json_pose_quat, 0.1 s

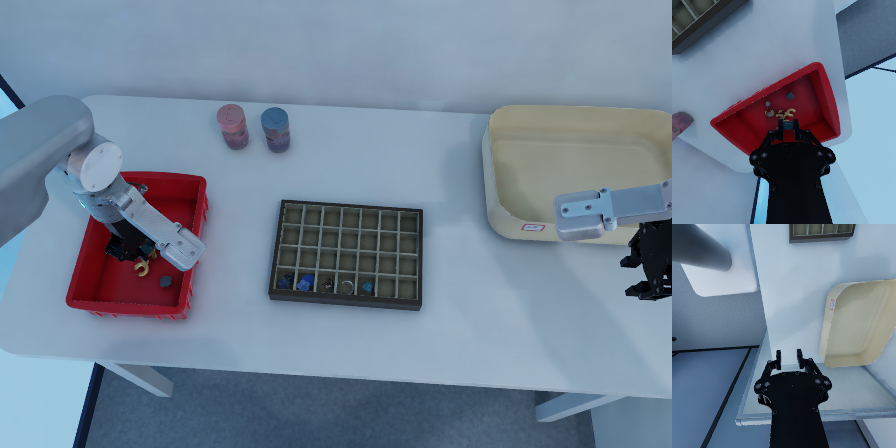R 383 -294 269, 0 -1 -100, 100 2 0, 29. L 430 354 113, -1 0 -100, -91 42 1, 17. Camera 122 37 862, 45 4 -89, 9 -100 0
{"right": {"position": [0.383, -0.294, 0.269], "rotation": [0.001, 0.701, 0.713, -0.003], "gripper": 0.029}, "left": {"position": [0.430, 0.354, 0.113], "rotation": [0.003, 0.537, -0.843, -0.004], "gripper": 0.017}}

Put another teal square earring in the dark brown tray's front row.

{"right": {"position": [0.383, -0.294, 0.268], "gripper": 0.030}, "left": {"position": [0.440, 0.339, 0.113], "rotation": [-0.004, 0.533, -0.846, -0.009], "gripper": 0.012}}
